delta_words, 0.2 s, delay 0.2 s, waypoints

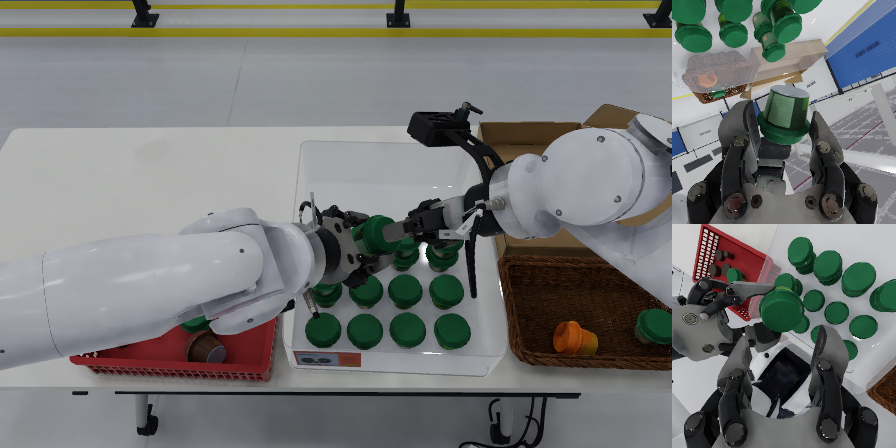R 85 493 336, -58 76 30, 79 43 43, 67. L 38 536 348, 56 63 54, -38 -39 84, 54. Camera 773, -1 82 57, 100 2 0

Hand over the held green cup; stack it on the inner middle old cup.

R left 20 down 25 away 10 tipaway 0 close 2 L left 1 up 1 away 1 close 10
